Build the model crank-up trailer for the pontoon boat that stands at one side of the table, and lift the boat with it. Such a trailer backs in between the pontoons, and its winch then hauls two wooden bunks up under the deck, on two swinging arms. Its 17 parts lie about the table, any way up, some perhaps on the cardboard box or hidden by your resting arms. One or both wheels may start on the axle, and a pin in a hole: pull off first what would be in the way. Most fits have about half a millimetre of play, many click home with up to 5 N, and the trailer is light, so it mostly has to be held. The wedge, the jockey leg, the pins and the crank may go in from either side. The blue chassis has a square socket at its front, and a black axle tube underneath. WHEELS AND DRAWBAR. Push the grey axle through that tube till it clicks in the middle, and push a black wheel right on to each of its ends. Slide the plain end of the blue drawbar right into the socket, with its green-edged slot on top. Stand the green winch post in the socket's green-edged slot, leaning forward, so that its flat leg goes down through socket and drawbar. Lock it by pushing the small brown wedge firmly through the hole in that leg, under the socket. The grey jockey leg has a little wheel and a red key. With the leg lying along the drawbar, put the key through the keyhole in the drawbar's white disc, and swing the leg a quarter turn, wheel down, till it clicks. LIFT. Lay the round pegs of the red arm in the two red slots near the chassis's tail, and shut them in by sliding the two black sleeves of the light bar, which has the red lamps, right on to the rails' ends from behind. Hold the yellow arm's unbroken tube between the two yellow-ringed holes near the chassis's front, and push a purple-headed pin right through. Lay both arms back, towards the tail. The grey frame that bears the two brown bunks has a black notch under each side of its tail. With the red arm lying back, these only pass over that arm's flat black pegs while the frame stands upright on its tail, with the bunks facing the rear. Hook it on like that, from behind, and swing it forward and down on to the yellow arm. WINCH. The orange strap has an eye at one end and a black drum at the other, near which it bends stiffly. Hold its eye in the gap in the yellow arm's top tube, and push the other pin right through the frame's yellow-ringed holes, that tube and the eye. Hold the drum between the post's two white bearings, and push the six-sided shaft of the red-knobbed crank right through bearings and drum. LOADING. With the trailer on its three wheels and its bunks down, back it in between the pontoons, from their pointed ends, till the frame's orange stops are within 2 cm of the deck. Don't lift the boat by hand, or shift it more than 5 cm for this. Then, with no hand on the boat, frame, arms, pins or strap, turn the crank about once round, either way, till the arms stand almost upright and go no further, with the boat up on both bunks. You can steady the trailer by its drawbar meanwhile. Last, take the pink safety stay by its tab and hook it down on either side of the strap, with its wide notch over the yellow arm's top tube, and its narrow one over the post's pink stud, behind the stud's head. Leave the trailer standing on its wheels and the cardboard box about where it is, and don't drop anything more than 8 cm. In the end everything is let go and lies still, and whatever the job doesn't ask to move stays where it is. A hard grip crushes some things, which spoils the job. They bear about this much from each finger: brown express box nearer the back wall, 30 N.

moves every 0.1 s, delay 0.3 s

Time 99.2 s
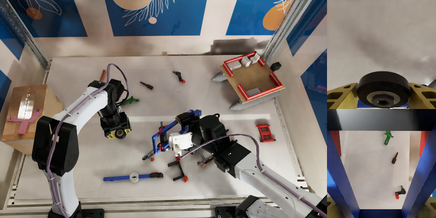C562 R512685331440553560489420560064 L457712334519595474594490533048

R504497505513504474490 L524473490478474490490
R504494506514507474490 L524472490477474490490
R505494507514511476490 L525471491476475490490
R508495507514514476490 L526471491476475489490
R510495507514516477490 L526471491475476489490
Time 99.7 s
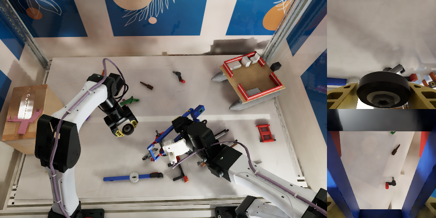C562 R512688331456558568464419546064 L466704335539587469580485559048

R511493507515518478490 L527471491474477490490
R511491507516518479490 L528470492473478490490
R512491507518518480490 L529470492472478489490
R511490507518517481490 L528470492471479489490
R510487507518516484490 L527470493471481490490
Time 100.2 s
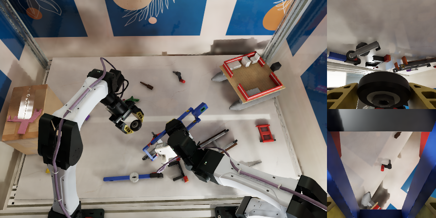C562 R511691332481555581448424539064 L475696336557575466560490579048

R507484506515513489490 L522475493476486492490
R505482506514510492490 L521478491478488493490
R503483506513509493490 L520481490479490493490
R501485505511507494490 L518483491481491494490
R501489503508505494490 L516489491485494495490
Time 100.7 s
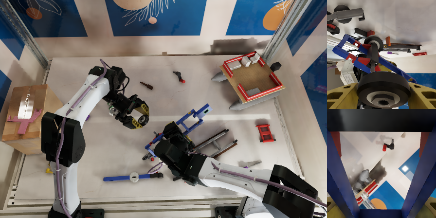C562 R514693333504543590438430536064 L483689338572560465542503591048

R501488501506504496490 L514493491488496496490
R501489500504503496490 L514497491491497496490
R501491499503503496490 L513500491493497497490
R500492499503502496490 L513503491494498497490
R500493499502502496490 L512501492495498497490
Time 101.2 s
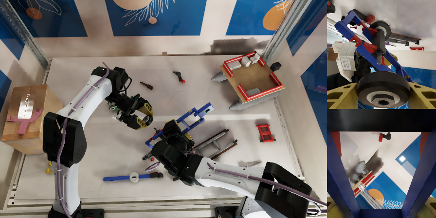C562 R515691335509536593438429533064 L487686336576554464536512593048

R501496499501501497490 L510496494496498496490
R502499499 L507494494496498496490
R502502499 L506492494496498496490
R502502499 L505491493496499496490
R501502499 L505491493496499496490
